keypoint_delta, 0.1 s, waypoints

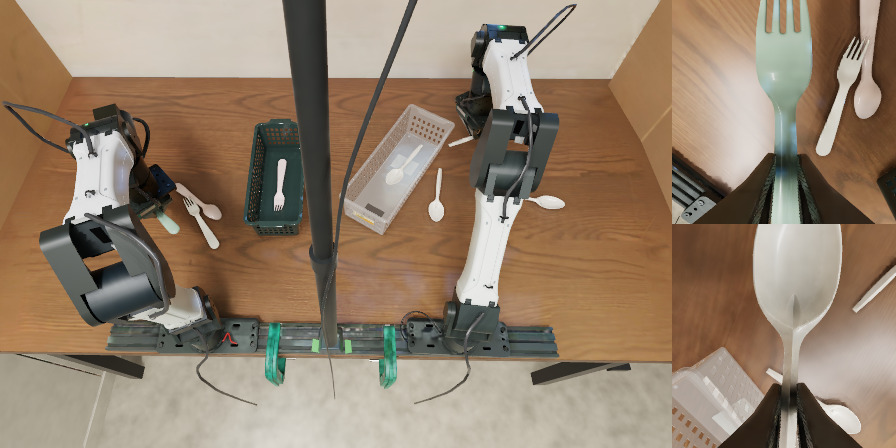R 315 706 618, 16 99 0, 40 -6 -91, 11. L -372 697 411, -12 99 7, 71 4 70, 15. Camera 838, -1 88 48, 100 1 0

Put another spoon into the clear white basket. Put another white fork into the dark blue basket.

R458482476496499503492502525 L544486518495497502513500528
